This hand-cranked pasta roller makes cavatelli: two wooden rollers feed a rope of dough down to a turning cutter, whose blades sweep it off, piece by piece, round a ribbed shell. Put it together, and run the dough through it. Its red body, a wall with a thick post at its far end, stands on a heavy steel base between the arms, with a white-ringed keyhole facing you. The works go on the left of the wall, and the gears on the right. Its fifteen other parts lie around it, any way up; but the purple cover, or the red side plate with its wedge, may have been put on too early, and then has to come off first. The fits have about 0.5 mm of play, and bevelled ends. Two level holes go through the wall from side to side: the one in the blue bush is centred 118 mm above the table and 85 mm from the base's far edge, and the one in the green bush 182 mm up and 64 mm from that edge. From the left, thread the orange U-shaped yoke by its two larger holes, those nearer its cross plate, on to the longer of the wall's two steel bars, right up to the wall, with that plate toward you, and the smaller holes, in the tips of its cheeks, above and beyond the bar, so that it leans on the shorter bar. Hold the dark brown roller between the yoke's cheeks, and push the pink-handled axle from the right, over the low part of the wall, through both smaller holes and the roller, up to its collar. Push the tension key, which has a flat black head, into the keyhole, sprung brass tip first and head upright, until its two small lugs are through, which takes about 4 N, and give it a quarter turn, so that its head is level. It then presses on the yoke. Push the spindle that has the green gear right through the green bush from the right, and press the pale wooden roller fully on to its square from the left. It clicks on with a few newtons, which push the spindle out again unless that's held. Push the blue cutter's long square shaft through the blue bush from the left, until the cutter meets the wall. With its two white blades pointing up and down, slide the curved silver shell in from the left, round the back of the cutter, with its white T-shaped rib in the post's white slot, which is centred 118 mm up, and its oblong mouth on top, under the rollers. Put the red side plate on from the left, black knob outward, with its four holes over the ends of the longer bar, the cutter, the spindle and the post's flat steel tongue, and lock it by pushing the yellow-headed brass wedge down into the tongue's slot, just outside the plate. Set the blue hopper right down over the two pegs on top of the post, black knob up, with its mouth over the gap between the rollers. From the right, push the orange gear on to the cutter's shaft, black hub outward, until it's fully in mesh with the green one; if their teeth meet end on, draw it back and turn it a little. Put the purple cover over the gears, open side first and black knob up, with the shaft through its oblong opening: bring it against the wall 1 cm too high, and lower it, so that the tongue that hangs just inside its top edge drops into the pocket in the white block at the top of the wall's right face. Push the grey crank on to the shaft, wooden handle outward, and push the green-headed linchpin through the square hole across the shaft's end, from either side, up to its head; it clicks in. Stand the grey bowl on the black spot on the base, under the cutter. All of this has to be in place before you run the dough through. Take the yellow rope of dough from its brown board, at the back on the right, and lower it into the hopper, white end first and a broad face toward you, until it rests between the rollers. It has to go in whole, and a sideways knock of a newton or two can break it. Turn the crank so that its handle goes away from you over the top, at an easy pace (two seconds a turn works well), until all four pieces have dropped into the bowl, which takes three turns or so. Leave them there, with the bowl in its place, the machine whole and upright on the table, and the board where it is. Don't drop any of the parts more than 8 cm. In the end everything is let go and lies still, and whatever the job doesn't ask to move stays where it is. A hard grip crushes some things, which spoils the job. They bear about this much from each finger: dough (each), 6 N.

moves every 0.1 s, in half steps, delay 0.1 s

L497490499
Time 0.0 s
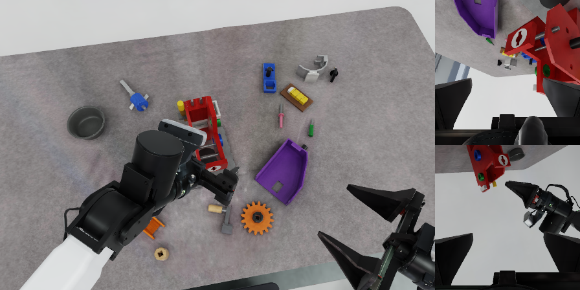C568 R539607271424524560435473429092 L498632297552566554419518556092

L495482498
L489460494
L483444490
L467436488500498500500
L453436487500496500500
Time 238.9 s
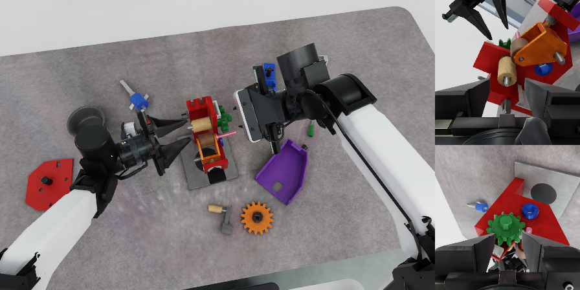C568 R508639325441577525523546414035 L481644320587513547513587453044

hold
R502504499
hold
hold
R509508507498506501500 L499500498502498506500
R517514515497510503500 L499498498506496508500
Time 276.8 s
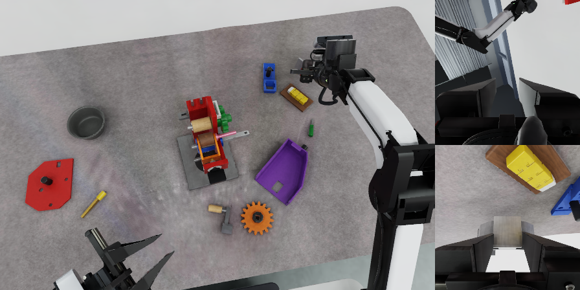C568 R565675383496572569400492503036 L479623258580484558440481577029

R452450468499500524490
R447442466500500526490
R460454477501500519490
R461456475500500520490
R459456465497500523490
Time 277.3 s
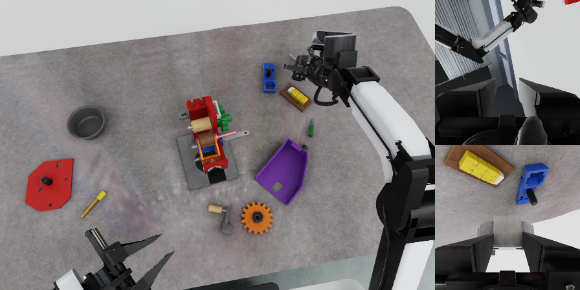C568 R555665376484572568403475503036 L479623258580484558440481577029

R453446459498498527490
R461454475501498519490
R463456472500498520490
R461456462496500521490
R453446455495498526490
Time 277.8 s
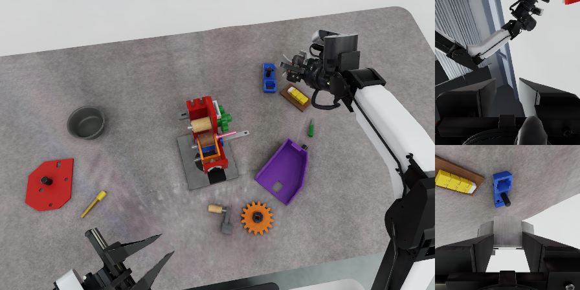C568 R546656367472571565409459505036 L479623258580484558440481577028

R463454468500498520490
R464460465498498520490
R463458457494498522490
R456448451493498525490
R464456465497496519490
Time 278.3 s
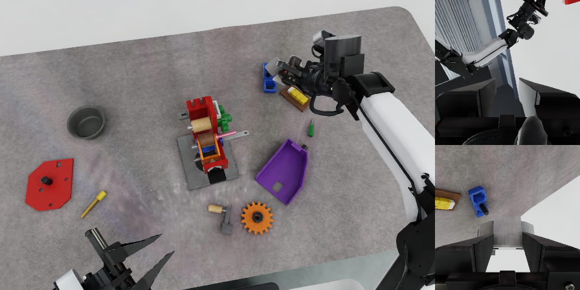C568 R536647357459568561417444506036 L479623258580484558440481577028

R467462462495496519490
R465462452492498523490
R460452445493498525490
R467458462497496519490
R471460460494496518490
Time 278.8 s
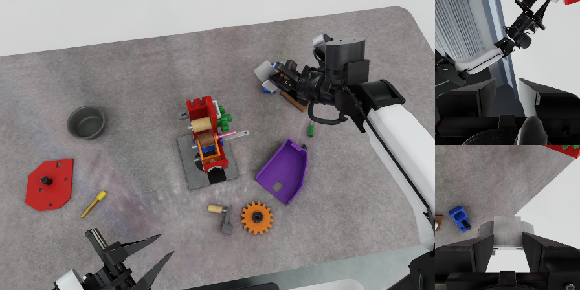C568 R528639347447564557427432508036 L479623258580484558440481577028

R469462450491496519490
R462454440488496524490
R466462455493494520490
R471464456492496518490
R471462447489496520490
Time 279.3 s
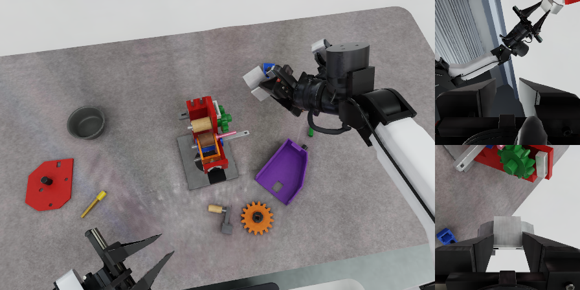C568 R522634337439561551436424513036 L479623258580484558440481577028

R464454435488494524490
R472464453492494518490
R475466454492494516490
R473464444488494518490
R467456431486492523490
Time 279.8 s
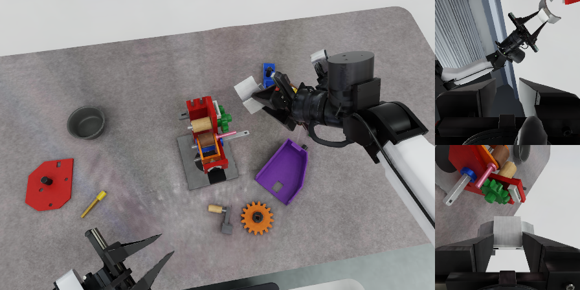C568 R516627326430556543446418519036 L479623258580484558440481577028

R476466452490492517490
R480470452489494515490 L503498503
R477470440486492519490 L506498504
R469460426483490522490 L507498506
R471460425483488522490 L512494508
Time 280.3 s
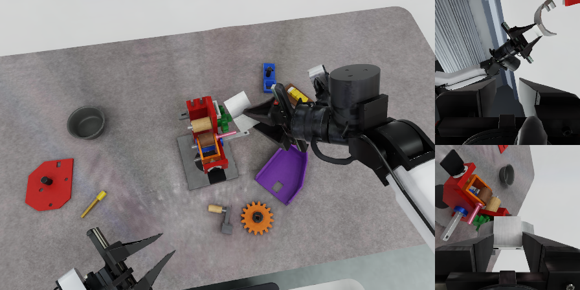C568 R510621310419550532458414528036 L480624258580485559440482578028

R474462426483488522490 L518490512
R475466428482488520490 L518490512
R476466426482488520490 L519490514
R477468423481486521490 L520490516
R479470429482486520490 L520490516
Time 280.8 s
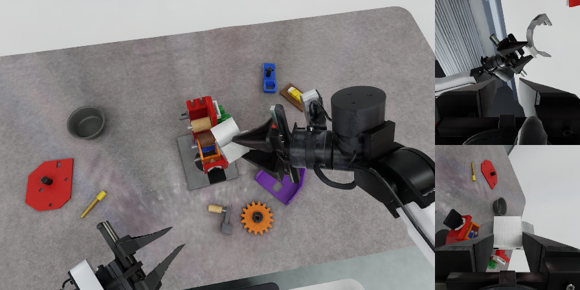C568 R504615293411542517467414539036 L484623261580485558440483578028

R481476439485486517490 L518490512
R486480450488488514490 L515490511
R491482456492490512490 L513492510
R491482463493492509490 L509492507
R493482468495492509490 L509492505
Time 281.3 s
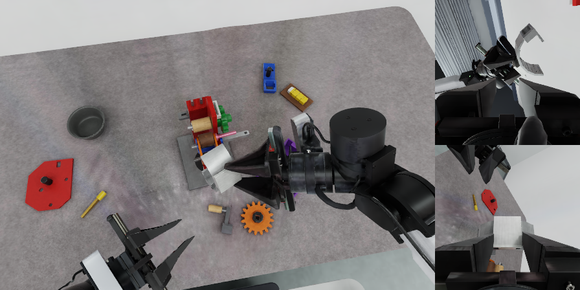C568 R501614282407535506471416547036 L487622264580485559440483578028

R494484476497494508490 L507492506
R495486478499494507490 L506494504
R495486478499494507490 L506494504
R497486477499494507490 L508494503
R497486477499494507490 L508494503
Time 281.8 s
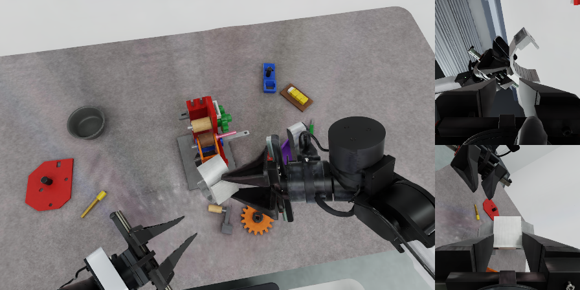C568 R500613279406533503472418550036 L488622264580485559439482578028

R496486480500494506490 L505494502
R498486486502496506490 L503494503
R499486492502496506490 L503496501
R500486494 L503496501
R500488494 L503496501
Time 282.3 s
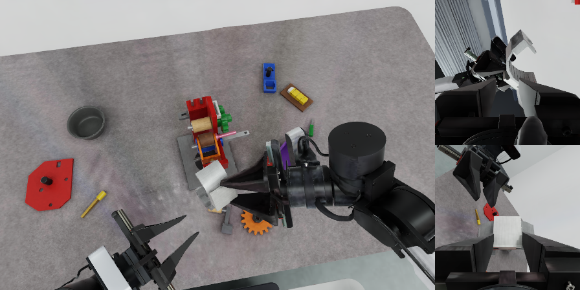C568 R500613277405532501473418551036 L489621265580485559439482578028

R500488494 L503496501
R500490496 L502496499
R501494497
R499496498
hold
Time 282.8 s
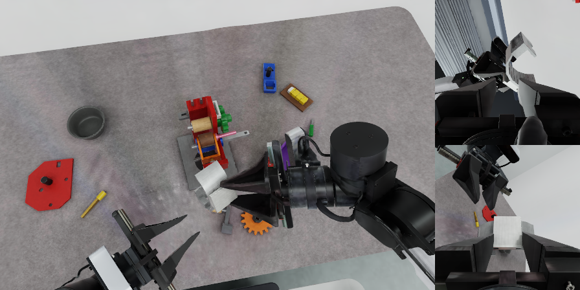C568 R500612276405530500474417549036 L489621265580485558440482578028

hold
hold
L504498505499502498500
L510498509
L521498513
L527496517498502496500
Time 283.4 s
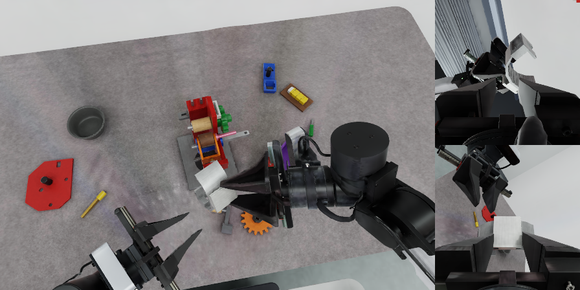C568 R500612276405530500474417549036 L491621266580484558440482578028

L517498515
L514496512
L515496511
L515496511
L509498507
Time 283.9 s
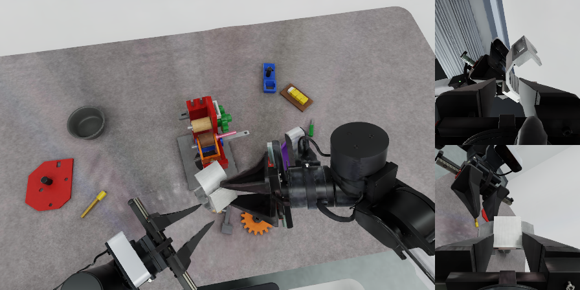C568 R500612276405530499474417549036 L495620269580484557440483578028

L508498508
L510498509
L510500509
L509498505
L509498505
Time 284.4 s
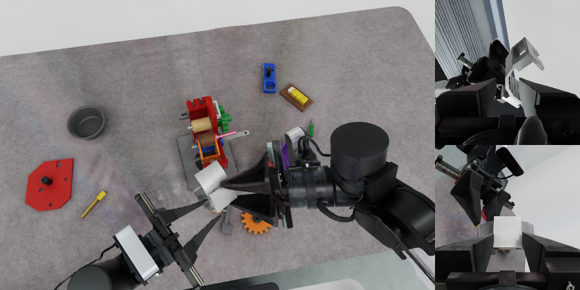C568 R500612276405530499474417549036 L497620271580484558440483578028

L503500503
hold
hold
hold
L500502500499502498471
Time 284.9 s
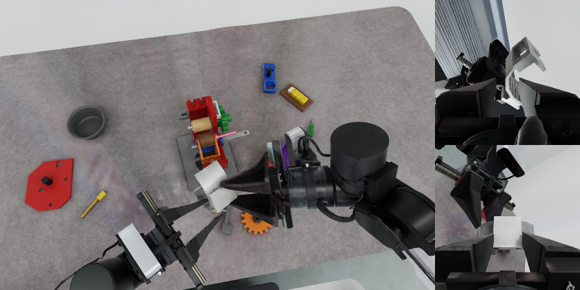C568 R500612276405530499474417549036 L498619271580484558440483578028

L500502500499502498471
L500502500500502500486
L502504499498502501494
L502504499498502501494
L502504499498502501494
hold
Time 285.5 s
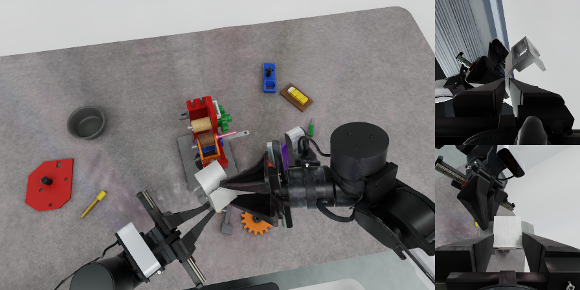C568 R500612276405530500474417549036 L498619272580483558440484578006

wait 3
R502500499500500500514
R502500499500500500514
R500500500500500500511
L496494502
L496492502
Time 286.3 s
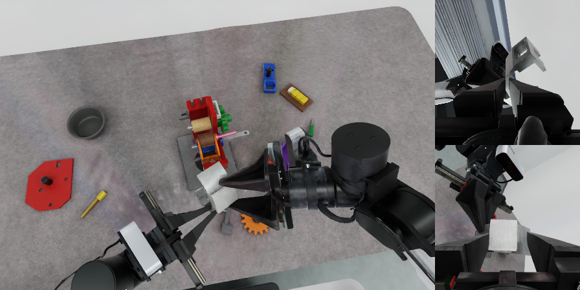C568 R500611275404530499474417549048 L498621271581485556442484580005

L496492502
L498494501
R503502503 L498494501
R507500501 L498494501
R520496500 L498496501
R530494499
R531494496
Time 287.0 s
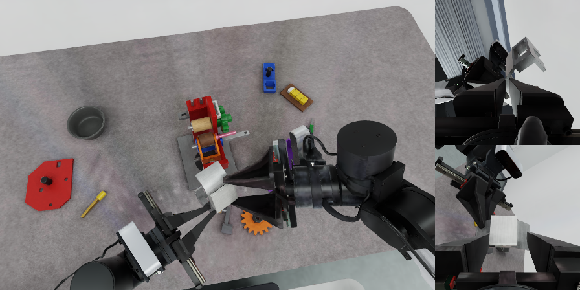C568 R502610276404529500475417549048 L498620272581484557441484579005

R526496494
R522496495
R519496494
R517498493
R515498494
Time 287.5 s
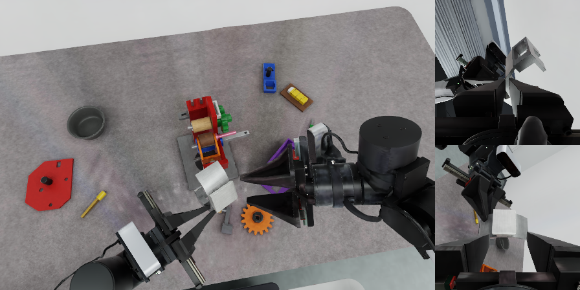C568 R508609276404529500475417549048 L498620272581484557441484579005

R516498496
R514498496
R508500494
R504500494
R500500496
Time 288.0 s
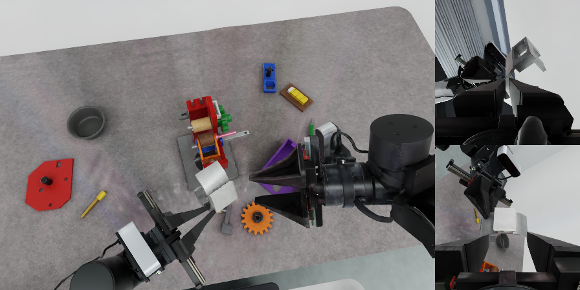C568 R510608276404530500474417549048 L498620272581484557441484579005

hold
R501502497
R501502497
hold
hold
hold
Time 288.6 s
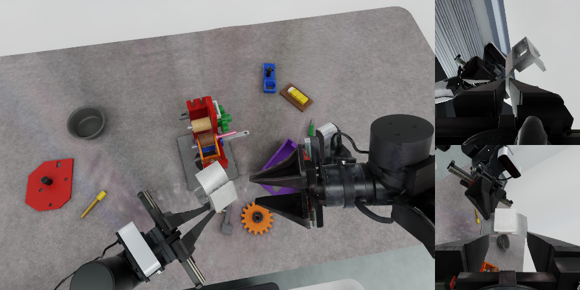C568 R510608276404530500474417549048 L498620272581484557441484579005

R498506512505502496500 L498500501497500497495
R495510526508504494500 L496500502491500495495
R493520551514508488500 L491500504481502491495
R490526569522510484500 L485500506474504489495
R493524557520510485500 L491502504476504490495
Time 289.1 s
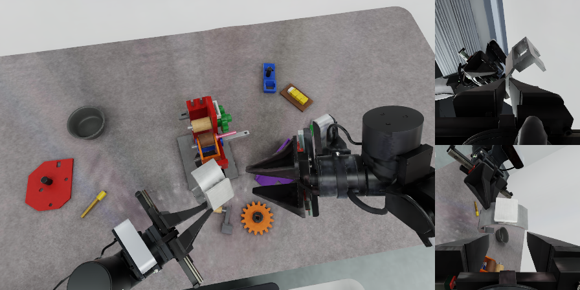C568 R509610282406534504471415545048 L496620272580485558440491580005

R494526559520510485500 L494500500476506488495
R493526568524510484500 L490498502473506487495
R493530568524510484500 L490496502473506487495
R497532566525508481500 L490498502472506485495
R497532571526508480500 L490500502470506484495
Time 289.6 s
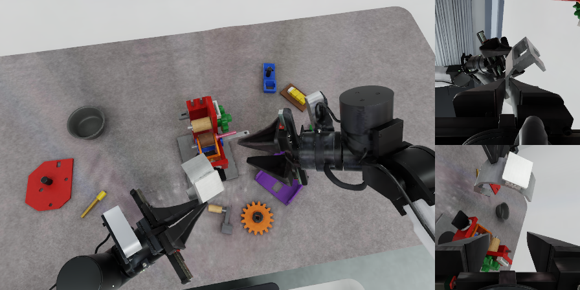C568 R508617296412544516463414534048 L493620274579489560442513580005

R499532565523508482500 L492500501472506485495
R502532566522508480495 L491500499472506485495
R503534570523508477495 L490500502470506486495
R503532566524508479500 L492500501473504487495
R505534565523508477500 L492502501472504485495
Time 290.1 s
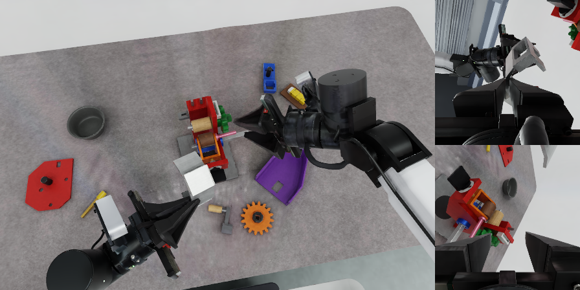C568 R508625311421554528451416522044 L490620275579493560446536576005

R508534570523506477500 L490502502472506484495
R507534564521506478500 L493500503475504487495
R512536564520506476500 L493500503475504487495
R514534570522508476500 L493504503472504484495
R514534566519506477500 L493504503474504485495
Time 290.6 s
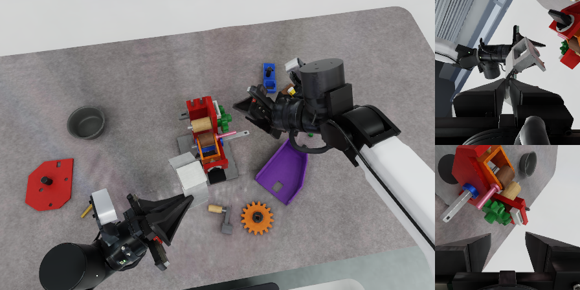C568 R509634325432561540437423511044 L487621276579497561451557566005

R516536565519506477494 L493504505474506485495
R520536570520506474494 L493504505472504485495
R521534565518506475500 L493502505475504487495
R522536564518508475500 L493504505474504485495
R524536568517508473500 L494506507473504483495
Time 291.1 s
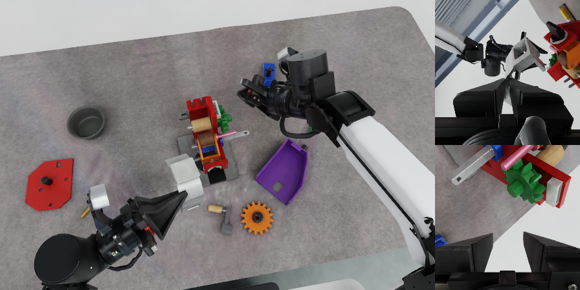C568 R513642339445566550425434504038 L484623278579501561459574553005

R525534565515506474500 L494504507474504485495
R529536564515506474500 L494502507477504486495
R532538567517508473500 L493504509474504485495
R531536565515508474500 L495506509474504485495
R533536564513508473500 L495508509474504485495
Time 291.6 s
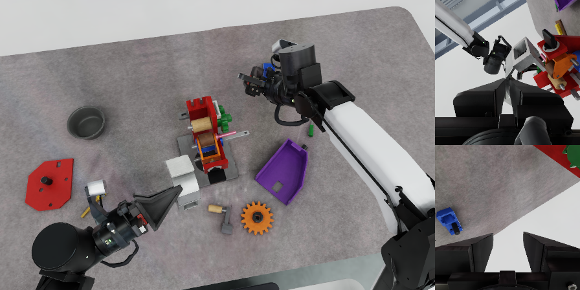C568 R519650354460569560413450500038 L482625281580504560468588536005

R538536565513508473500 L495506509474504485495
R539538564512508471500 L494506511476504484495
R541540563512508471500 L495506513477504486495
R543540562510508472500 L495506513477504486495
R545540561510508472500 L495506513477502486495
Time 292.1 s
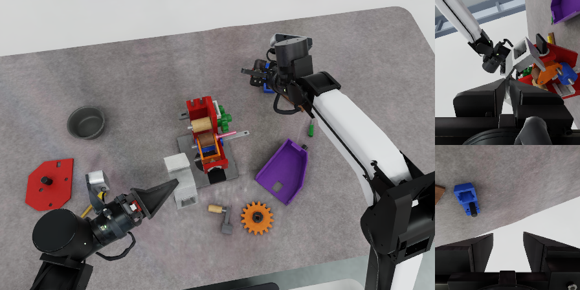C568 R527658368478570568405469500038 L480629285581508559479596516005

R531528539508506482500 L499502507485502489495
R532528536506508482500 L498504510483504490495
R539532547506508478500 L494506518478504488495
R543540547505508476500 L492508518477504486495
R541538537504508479500 L492516523472504484495
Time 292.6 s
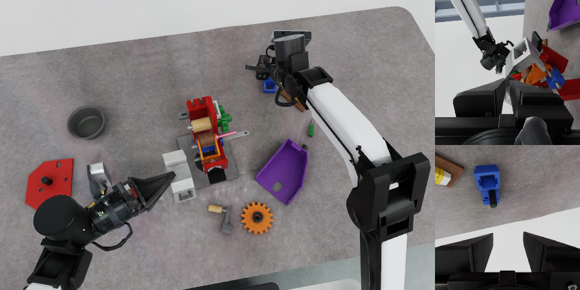C568 R535665378492569572401485503038 L477632290581511558488599499005

R535526531504508483500 L490520528466504481495
R521514519504506490500 L489522535463504479495
R508512508502504495500 L487524538463504479495
R502510506 L487526542461504479495
R502510504 L487526547461504479495
